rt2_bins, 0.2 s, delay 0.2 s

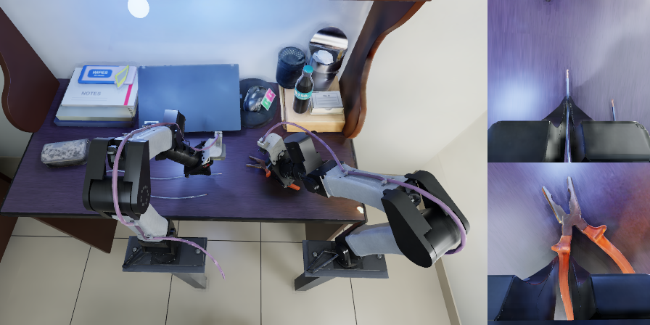R 239 -53 38, 45 54 -71, 79 -61 4, 13. L 244 151 30, 3 -68 -73, -100 -7 2, 1. Camera -162 29 858, 47 1 -88, 3 -100 0

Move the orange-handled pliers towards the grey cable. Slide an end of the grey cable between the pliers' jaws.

0 127 129 123 128 128 132 255 128 128 128 128 128 128 255
